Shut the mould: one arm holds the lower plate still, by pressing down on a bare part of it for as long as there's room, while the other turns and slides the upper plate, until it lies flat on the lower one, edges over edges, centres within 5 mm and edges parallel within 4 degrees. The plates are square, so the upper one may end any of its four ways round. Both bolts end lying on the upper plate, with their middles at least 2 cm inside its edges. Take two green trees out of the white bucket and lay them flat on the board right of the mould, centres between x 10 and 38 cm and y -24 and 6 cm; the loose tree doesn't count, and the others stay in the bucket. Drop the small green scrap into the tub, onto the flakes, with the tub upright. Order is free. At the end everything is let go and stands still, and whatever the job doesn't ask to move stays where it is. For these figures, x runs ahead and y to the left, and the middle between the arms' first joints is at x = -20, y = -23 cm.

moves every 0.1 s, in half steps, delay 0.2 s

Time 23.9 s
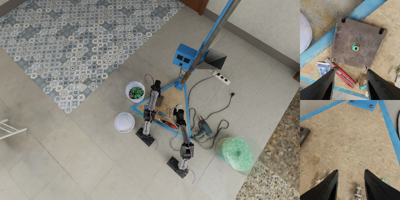C574 R577815320505567574600501493035 L515799352506600504600494492043

R544532478465534510500 L419444487502490503500
R541530475469534508500 L421458490504490502500
R541528475467534506500 L416462497510488503500
R540530473466534507500 L414458503514488502500
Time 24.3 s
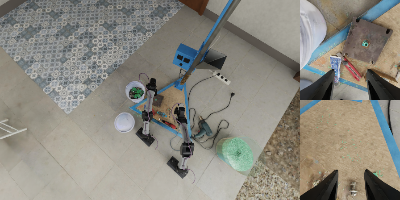C574 R581815320511575565598504480035 L504791352506600504600494498043

R537528476467532506500 L419460504517488503500
R541536471466534507500 L416470507518488504500
R540542466464534509500 L414478510518486504500
R538544467466532507500 L421482513518488504500
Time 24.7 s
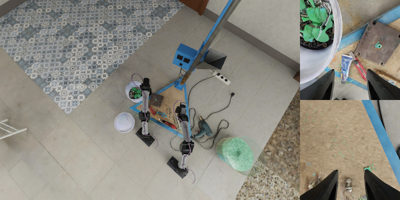C574 R586815320516582555594504466035 L491788352505600507600494506043

R531552465471526504500 L418482517521486505500
R524556465475520503500 L423482513521488505500
R518554470478516501500 L431478513521490505500
R514544482486514501500 L442474515519492506500
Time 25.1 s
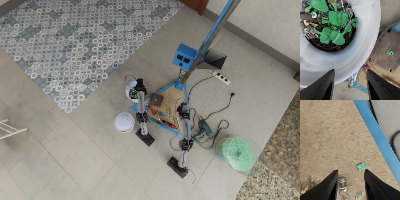C574 R591820318519589541589502454035 L477788353503599513599495516043

R515538489492510499500 L452474515518494504500
R515532489493508497500 L461476511515496504500
R514530492496508498500 L467478509514496502500
R514530495496508498500 L471480508512496503500
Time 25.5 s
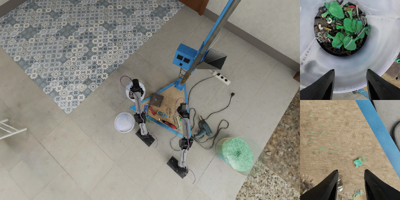C574 R591825316519591537588501452035 L468788355502598518598495520043

R513530498496506498500 L475480506512496503500
R514526499498506497500 L477480506511498502500
R514530499498506497500 L476480505511498502500
R514530499498506497500 L476480505511496502500
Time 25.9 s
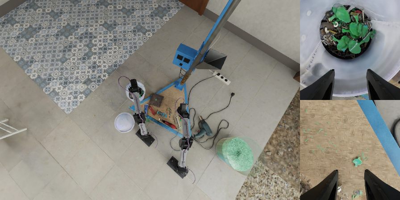C574 R591826316519591536588501452035 L465788356501598520597495522043

R513530498498506497500 L484480505510498503500
R512530496496506498500 L491480504510500503500
R514528495496506498500 L494480502508500501500
R512524496496506498500 L495482504508500501500
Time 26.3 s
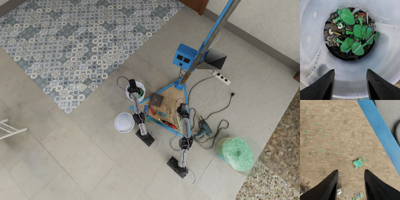C574 R591827316519591536588501452035 L462787356500598521597495524043

R512522496496506498500 L494482502508500501500
R512524496496506498500 L494482502508500501500
R512520496498506497500 L496482501507500503500
R509508499 L496484501
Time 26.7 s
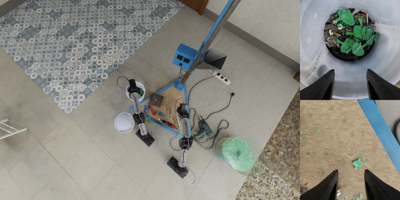C574 R592829316520592535587500451035 L462787356500598522597495524043

R504498499 L498490501
hold
hold
R497494500
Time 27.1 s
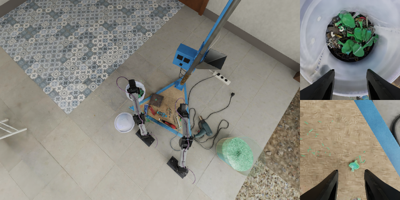C574 R593831316522591534586499449035 L462785356499597525597495523043

R498492501
R497492502
R498492501
R498492501
R498492501
R498492501
R498492501
R498492501
R498492501
R498492501
R500492500
R500492500
R500494500
R500494500 L502504499
R500494500 L496510515512506503510
R498492501 L491518531526514506510
R498492501 L487520544540520511505
